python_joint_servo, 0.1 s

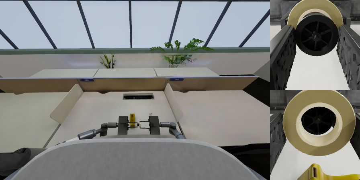R joints 115 -81 -109 -39 110 85 -141, 372 -59 152, 0 100 0, 92 0 38, 48. L joints -98 -82 146 -57 44 -53 -22, 372 -13 152, 1 -100 0, -92 -1 -39, 30. Torso joints 381. Base. Camera 59 0 903, 74 0 -68, 0 -100 0
right.servo_j([1.999, -1.421, -1.894, -0.689, 1.920, 1.482, -2.456])
right.gripper.move(0.048)
left.servo_j([-1.716, -1.425, 2.542, -0.994, 0.771, -0.917, -0.376])
left.gripper.move(0.030)
torso.move(0.381)
base.move(0.000, 0.000, 0.000)

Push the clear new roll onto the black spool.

right.servo_j([1.999, -1.424, -1.895, -0.688, 1.918, 1.480, -2.458])
right.gripper.move(0.037)
left.gripper.move(0.025)
